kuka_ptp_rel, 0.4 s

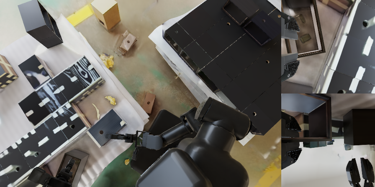R joints 4 -7 60 -79 79 34 -28, 358 102 106, 90 44 0, 0 0 100, 10. L joints -67 72 -74 -104 130 48 55, 440 334 197, 29 2 -96, 2 -100 -1, 30. Camera 227 -84 1056, 10 -16 -98, -86 -51 0

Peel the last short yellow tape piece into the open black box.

R: GRIP(0.0)
L: PTP_REL {A1 -2.42, A2 -7.11, A3 -0.38, A4 -5.38, A5 -14.67, A6 15.57, A7 -13.98}
L: GRIP(29.0)
